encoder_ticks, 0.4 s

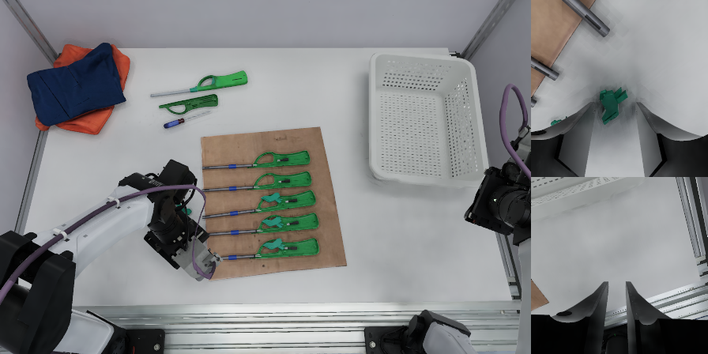R joints -22 65 62 -57 1 0, 226 -400 185, 45 -20 -87, -40 -92 0, 20. L joints -26 94 51 -53 12 108, 225 203 16, -19 -16 -97, -73 69 2, 38. Camera 10 10 870, 39 -2 -92, -1 -100 1
1794,2784,2752,1394,2055,2052,20,1755,3114,2633,1445,2189,3282,38

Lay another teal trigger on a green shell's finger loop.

1794,2784,2752,1394,2055,2052,18,1755,3115,2634,1454,2186,3282,37
